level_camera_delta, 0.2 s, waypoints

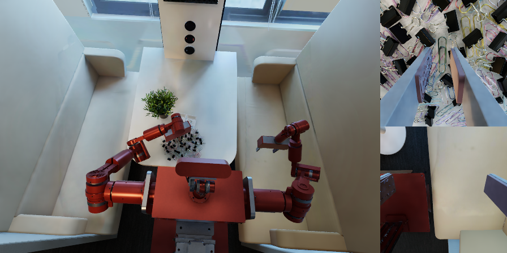R 482 1111 411, 1 100 4, 100 0 -8, 94. L -54 1172 498, 0 100 0, 90 0 44, 19. Camera 1201, 2 89 45, 100 -2 0

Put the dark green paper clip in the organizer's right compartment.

R500500500 L500503500500500499499
